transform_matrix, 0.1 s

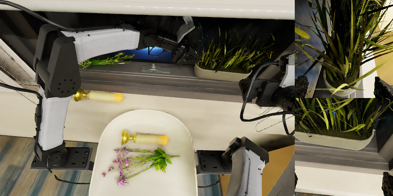R 190 -349 240, 84 1 -54, 1 -100 -1, 94. L 348 -191 228, -2 -93 -36, -100 1 2, 74. Camera -79 -23 573, 54 2 -84, 2 -100 -1
right matrix: 0.536 0.013 0.844 0.190 0.001 -1.000 0.015 -0.349 0.844 -0.007 -0.536 0.240; gripper: 0.094
left matrix: 0.015 -1.000 -0.020 0.348 -0.364 0.013 -0.931 -0.191 0.931 0.022 -0.364 0.228; gripper: 0.074

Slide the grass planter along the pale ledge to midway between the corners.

left matrix: 0.016 -1.000 -0.017 0.350 -0.365 0.010 -0.931 -0.206 0.931 0.021 -0.365 0.229; gripper: 0.073
